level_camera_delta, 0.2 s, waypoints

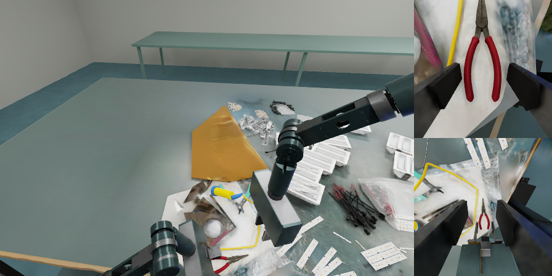R 153 522 274, 0 100 1, 21 1 -98, 36. L 16 662 237, 39 91 10, 24 1 -97, 60. Base. Camera 682, 0 61 79, 100 0 0

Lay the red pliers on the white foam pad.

R500500500500500500499 L500499500500500500501 B500500500
